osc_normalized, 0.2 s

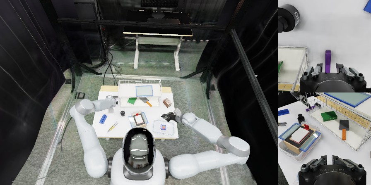R 474 -203 158, 44 53 -72, 77 -64 0, 15. L 673 251 31, 51 3 -86, -4 100 0, 37. Camera -140 5 1406, 57 0 -82, 1 -100 1

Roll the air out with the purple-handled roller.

[0.000, 0.000, 0.000, 0.000, 0.000, 0.000, 0.71, 0.021, -0.003, -0.034, 0.000, 0.000, 0.000, 0.26]
